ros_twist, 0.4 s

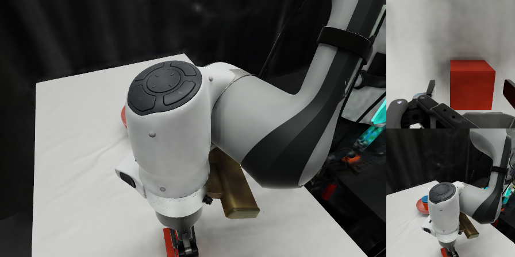R 601 179 50, -2 0 -100, 14 99 -1, 87. Camera 659 377 522, -27 -68 -68, -93 37 0

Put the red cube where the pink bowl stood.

twist: {linear: {x: -0.001, y: 0.001, z: -0.011}, angular: {x: 0.00, y: 0.00, z: 0.00}}
gripper: {position: 0.087}
